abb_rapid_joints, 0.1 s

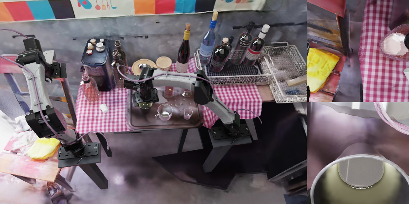R joints 69 135 128 -79 6 62, 187 35 108, 12 3 -99, 12 -99 -1, 76. L joints 13 75 92 -80 6 11, 276 446 297, 45 0 -89, 1 -100 1, 90. Camera -446 76 1081, 54 -7 -84, -13 -99 0
T_ROB_R: MoveAbsJ [68.8,134.8,128.2,-79.4,5.5,61.7], vmax, fine, tool0;
T_ROB_R: g_MoveTo 75.9;
T_ROB_L: MoveAbsJ [12.8,75.2,91.5,-79.9,5.8,10.6], vmax, fine, tool0;
T_ROB_L: g_MoveTo 89.6;

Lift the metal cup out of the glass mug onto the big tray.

T_ROB_R: MoveAbsJ [68.9,136.7,128.2,-79.2,5.0,61.7], vmax, fine, tool0;
T_ROB_R: g_MoveTo 34.5;
